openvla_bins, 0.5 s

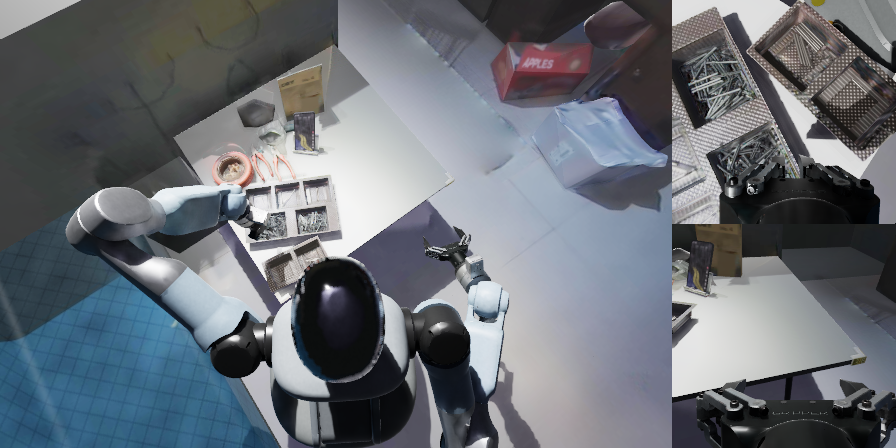R 330 23 1173, -23 -59 77, 95 -32 4, 104. L -226 42 1258, 23 35 91, -35 90 -26, 17. Camera 1281, -1 -30 -95

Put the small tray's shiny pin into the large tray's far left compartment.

128 128 128 128 128 128 255 144 174 113 115 121 59 43
